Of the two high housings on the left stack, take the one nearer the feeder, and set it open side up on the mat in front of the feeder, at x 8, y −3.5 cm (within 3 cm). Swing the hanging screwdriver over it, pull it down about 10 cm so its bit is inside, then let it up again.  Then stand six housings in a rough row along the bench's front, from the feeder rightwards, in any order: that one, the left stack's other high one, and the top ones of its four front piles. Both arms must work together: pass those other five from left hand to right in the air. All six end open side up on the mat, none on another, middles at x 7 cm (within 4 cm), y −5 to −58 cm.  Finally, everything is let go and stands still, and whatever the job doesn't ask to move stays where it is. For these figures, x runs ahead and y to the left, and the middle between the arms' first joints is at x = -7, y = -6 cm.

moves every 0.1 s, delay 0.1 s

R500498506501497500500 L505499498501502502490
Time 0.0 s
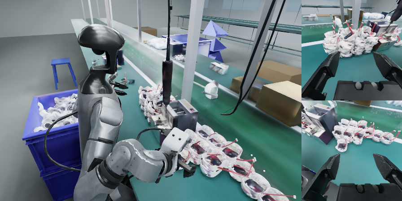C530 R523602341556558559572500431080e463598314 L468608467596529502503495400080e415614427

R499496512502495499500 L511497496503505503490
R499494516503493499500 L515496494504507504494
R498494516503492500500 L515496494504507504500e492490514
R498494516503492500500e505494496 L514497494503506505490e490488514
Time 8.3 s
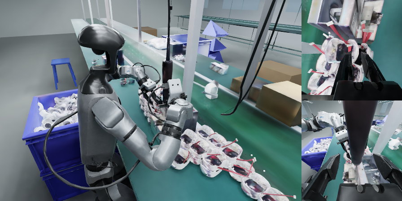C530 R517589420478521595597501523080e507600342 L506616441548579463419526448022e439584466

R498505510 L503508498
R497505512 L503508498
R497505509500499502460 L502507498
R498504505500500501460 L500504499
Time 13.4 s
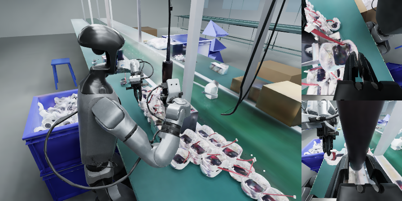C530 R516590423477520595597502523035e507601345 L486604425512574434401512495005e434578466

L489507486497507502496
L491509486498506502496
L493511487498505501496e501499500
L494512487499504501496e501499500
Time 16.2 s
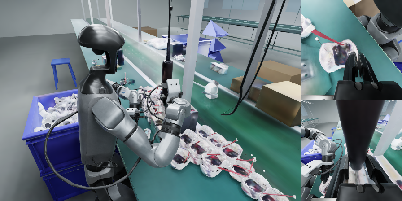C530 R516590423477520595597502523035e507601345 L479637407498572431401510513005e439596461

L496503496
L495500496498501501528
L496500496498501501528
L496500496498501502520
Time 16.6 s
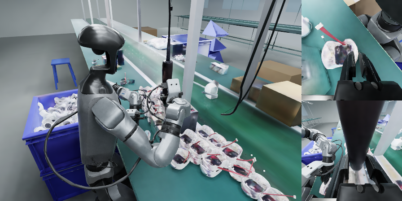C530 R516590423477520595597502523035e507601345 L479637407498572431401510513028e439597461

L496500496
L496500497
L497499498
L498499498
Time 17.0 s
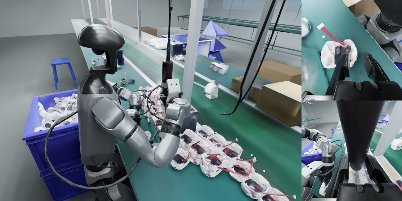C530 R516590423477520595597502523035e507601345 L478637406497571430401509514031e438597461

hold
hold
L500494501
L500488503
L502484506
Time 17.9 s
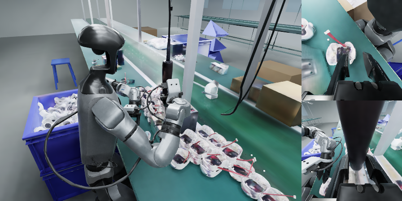C530 R516590423477520595597502523035e507601345 L478631409496571430401508514031e438593463

L503486512
L504486513
L504488512
L505490513
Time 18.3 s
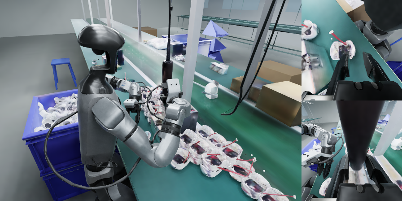C530 R516590423477520595597502523035e507601345 L478626412495571429401508515031e437589464

L505492514
L505494515
L504494514
L504495513
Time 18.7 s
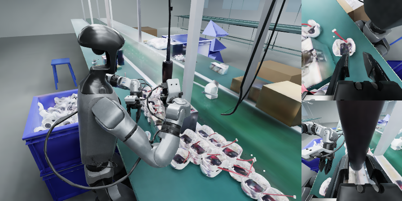C530 R516590423477520595597502523035e507601345 L479624416495570429401508515031e436587464

L504495512
L504495512
L504496511
L504496510
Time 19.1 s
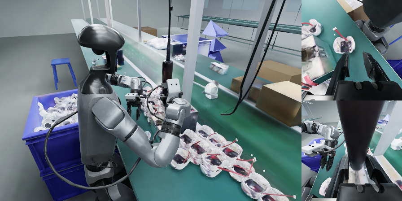C530 R516590423477520595597502523035e507601345 L479622419495570429401508515031e436586465

L504497510
L504497510
L504497509e500490502
L504497509e500489502
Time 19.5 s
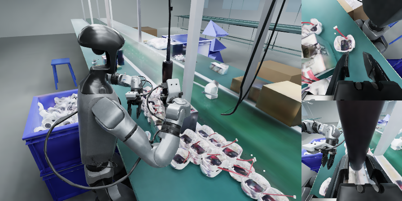C530 R516590423477520595597502523035e507601345 L479621421495571429401508515031e435585465

L504497508
L503498507
L503497508
L503497508
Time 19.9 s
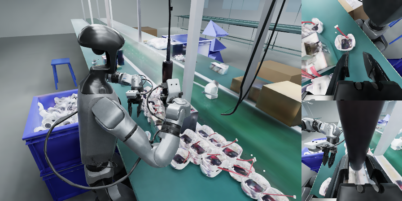C530 R516590423477520595597502523035e507601345 L479621422495570429401508515031e435583465

L504497508
L505497509
L504496509
L504496508e500490501
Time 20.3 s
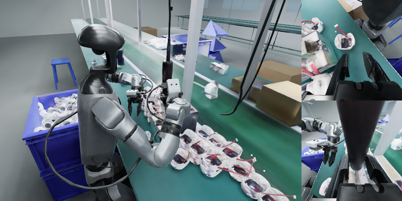C530 R516590423477520595597502523035e507601345 L479620424495570429401508515031e435582465

L504497507e500491501
L504499505
L503500503
L504499503
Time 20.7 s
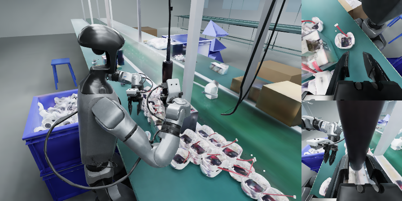C530 R516590423477520595597502523035e507601345 L479620425495571429401508515031e436580466

L504499503
L504499503
L503499503
L502499502
L502499501
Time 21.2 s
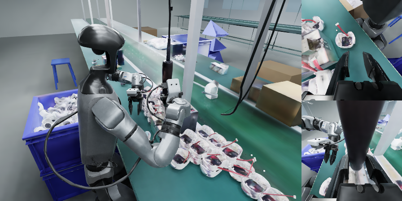C530 R516590423477520595597502523035e507601345 L480620425496571429401508514031e436580466

hold
hold
hold
hold
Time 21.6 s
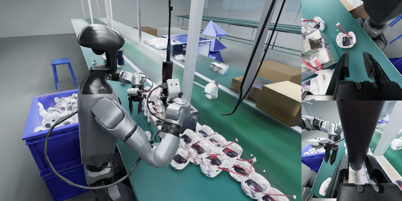C530 R516590423477520595597502523035e507601345 L480620425496571429401509514031e436580466

R494500498499499500490
R489500495
R485499492499498501490
R484498491499497502490
R484497492499497502490
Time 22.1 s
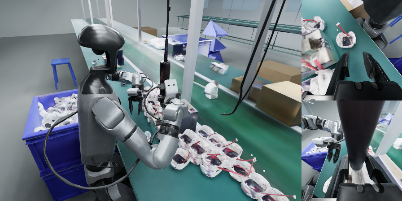C530 R512591421475522594597504525035e506602343 L480620426496571430401509514031e436580466

R484497492
R484497492500497501490
R484497492
R484497492500497501490
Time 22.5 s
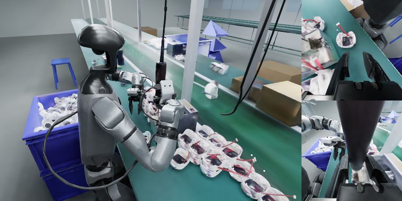C530 R507591418472523593596506527035e504602342 L480620426496571430401509514031e436580466

R483497491500497501490
R483497491500497502490
R483498492500497501490
R483498492500497501490
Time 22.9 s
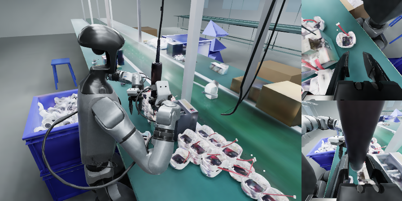C530 R502590415470523593595508529035e503603340 L480620426496571430401509514031e436580466

R486498494
R487501494500497502490
R487505493500497502490
R485508492499497502490
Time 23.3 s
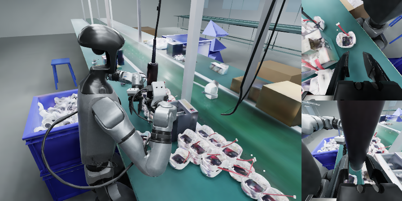C530 R498591413468522592595510531035e501604339 L480620426496571430401509514031e436580466

R484508492499497501490
R485508492499497501490
R485509492499497501490
R485509492499497501490e490499484
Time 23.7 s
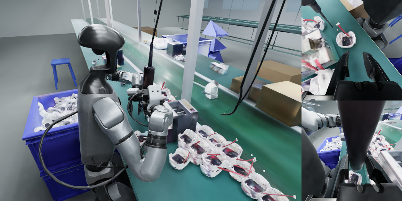C530 R493593410465522591594512533035e497606335 L480620426496571430401509514031e436580466

R489512494e489498484
R492515496
R493516498
R495518498
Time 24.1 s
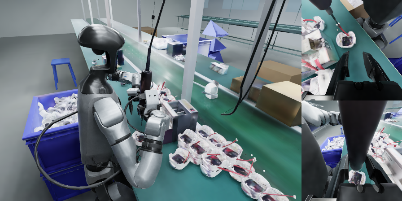C530 R491597409464522591593512534035e492606331 L480620426496571430401509514031e436580466

R495519497
R496520497
R495521497
R495518497
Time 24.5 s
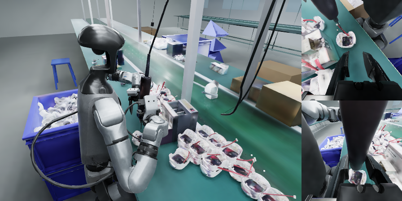C530 R490603408465521591593511534035e488607328 L480620426496571430401509514031e436580466

R495517497498498501490e494496491
R496517497498498501490e495496491
R495518497497499502490
R495518497497499502490
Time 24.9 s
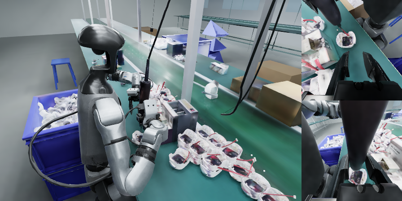C530 R490606408465520591593510534035e486607326 L480620426496571430401509514031e436580466

R494518496497498502490
R495517496497499502490
R495516496497499502490
R495515497496499502490
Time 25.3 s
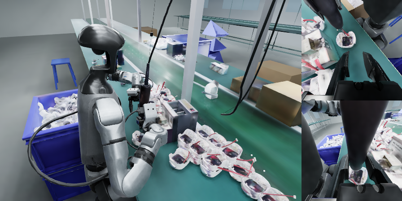C530 R490609407464520591593510534035e483607326 L480620426496571430401509514031e436580466

R495515497496499502490
R495515496496499502490
R495513496496499502490
R494512496496498502490
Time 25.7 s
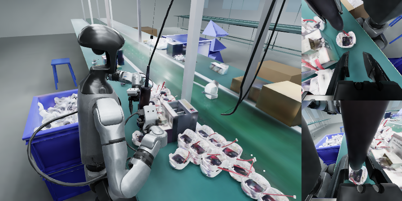C530 R490611407465520591594509534035e482607325 L480620426496571430401509514031e436580466

R494513497496498502490
R494514496496499503490
R494515496496499503490
R494514496496499503490
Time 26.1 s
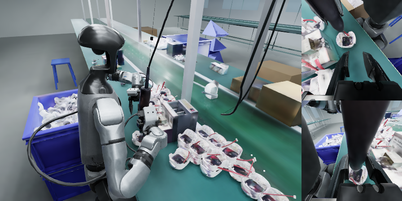C530 R490612407465520592594509534035e482608325 L480620426496571430401509514031e436580466

R494515496496499502490
R494515496496499502490
R494515496495498502490
R494515496495498503490
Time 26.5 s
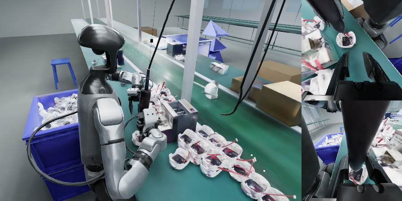C530 R490614407465519592594508534035e481608325 L480620426496571430401509514031e436580466

R494515496495498503490
R494514496495499503490
R493512496495499503490
R493512496495499503490
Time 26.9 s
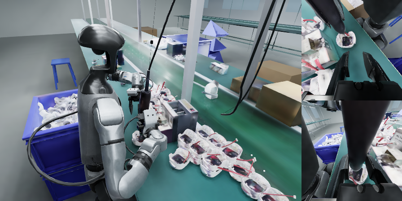C530 R490615407465519592594508534035e480608325 L480620426496571430401509514031e436580466

R494511496495499503490
R494511496495499503490
R494511496495499503490
R494511496495499503490
R494511496495499503490
R494511496495499503490
R495505496495499503490
R495499497495499503490
R495493498496498503490
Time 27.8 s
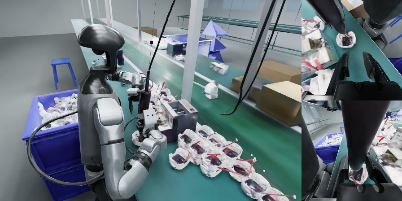C530 R490615407465520591593510534035e481608325 L480620426496571430401509514031e436580466

R496490499497498502490
R496490499496499502490
R496490499496499502490
R496490499497499502490
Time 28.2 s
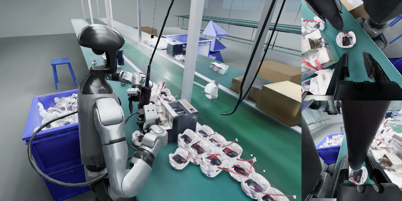C530 R490609408464521591593510534035e484607326 L480620426496571430401509514031e436580466

R496490499497499503490 Le500494500
R496489499497499502490 Le500493501
R496488499497499502490
R496487499498499502490 L498500499
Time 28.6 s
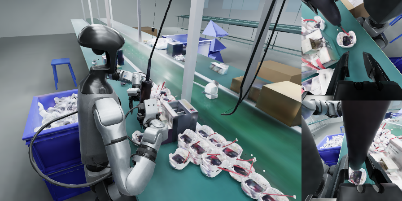C530 R490604408465522591594510534035e488606327 L481620426496571430401509514031e436579466

R497487500498499502490
R497487500498498502490e515491501
R496490500498498502490e513491499
R499491501
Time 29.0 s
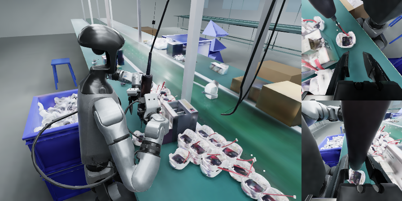C530 R491599409464523590593511534035e493605329 L480620426496571429401509514031e436578466

R502489503500500502490
R505488504
R506488504499501501490
R506488505
